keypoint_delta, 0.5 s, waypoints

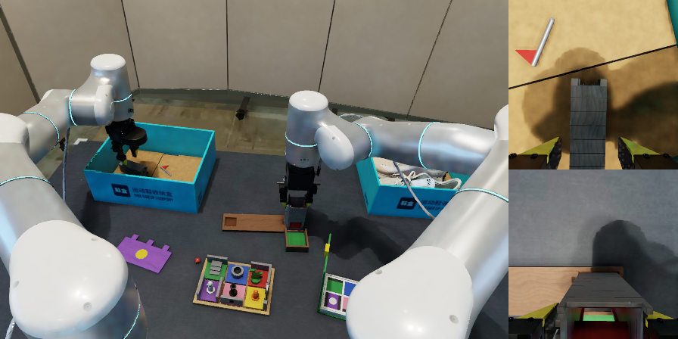R 162 818 758, 0 100 1, 100 0 -1, 61. L -430 831 985, 1 100 0, -40 0 -92, 50. Camera 911, 2 66 75, 100 -4 0

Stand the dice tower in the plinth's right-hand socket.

R500500500485500500515500500 L500515500497500497501500505
